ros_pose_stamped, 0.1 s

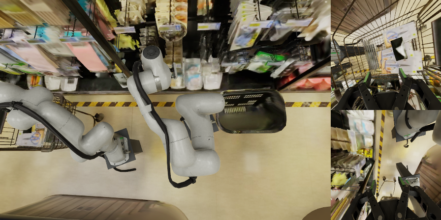R 199 -116 684, 1 11 -99, -99 10 0, 76. L 384 819 587, -34 -13 -93, 50 82 -30, 88. Camera -191 -152 1687, 22 3 -98, -32 -94 -10
right_pose: {position: {x: 0.1991, y: -0.1164, z: 0.6837}, orientation: {x: -0.668, y: 0.741, z: 0.037, w: 0.044}}
right_gripper: {position: 0.0755}
left_pose: {position: {x: 0.3842, y: 0.8195, z: 0.5874}, orientation: {x: -0.281, y: -0.942, z: 0.113, w: 0.147}}
left_gripper: {position: 0.0876}

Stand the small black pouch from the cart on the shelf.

right_pose: {position: {x: 0.1989, y: -0.1163, z: 0.6836}, orientation: {x: -0.668, y: 0.742, z: 0.037, w: 0.044}}
right_gripper: {position: 0.0753}
left_pose: {position: {x: 0.3824, y: 0.8473, z: 0.5675}, orientation: {x: -0.243, y: -0.951, z: 0.098, w: 0.161}}
left_gripper: {position: 0.0872}
